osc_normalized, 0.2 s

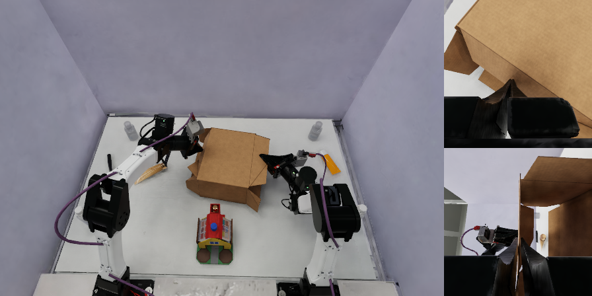R 451 -174 144, 84 55 3, 3 1 -100, 3. L 490 71 131, 37 -79 -49, -90 -43 0, 0. Camera -86 -35 980, 56 2 -83, 2 -100 -1

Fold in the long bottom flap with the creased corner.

[-0.002, 0.005, -0.004, 0.002, 0.005, 0.000, 1.00, -0.012, -0.053, -0.005, 0.000, 0.002, -0.007, 0.99]
